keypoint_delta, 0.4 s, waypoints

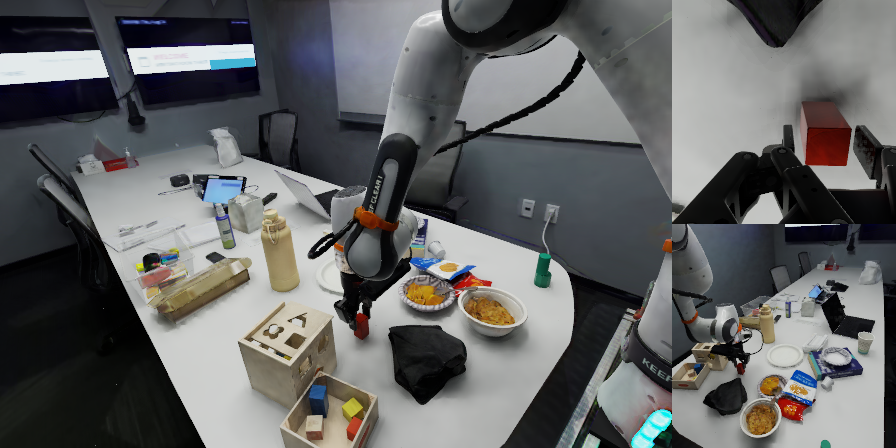R 6 568 628, 0 100 1, -70 1 -72, 49. Camera 615, -4 43 90, 100 10 0

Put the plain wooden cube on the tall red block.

R509397459502500494492500520
